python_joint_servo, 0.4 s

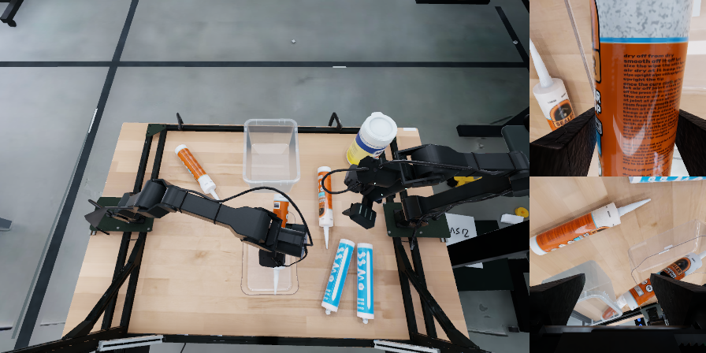R joints 2 65 68 -69 1 25, -4 -217 219, -1 41 -91, -92 35 17, 79. L joints -14 129 120 -68 -19 82, -74 -26 128, 24 -29 -93, 13 96 -26, 47. Camera -243 14 920, 40 1 -92, 2 -100 0
right.servo_j([0.040, 1.129, 1.183, -1.204, 0.017, 0.428])
right.gripper.move(0.079)
left.servo_j([-0.252, 2.248, 2.091, -1.188, -0.333, 1.437])
left.gripper.move(0.047)

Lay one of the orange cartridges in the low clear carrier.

left.servo_j([-0.331, 2.318, 2.141, -1.187, -0.315, 1.348])
left.gripper.move(0.025)
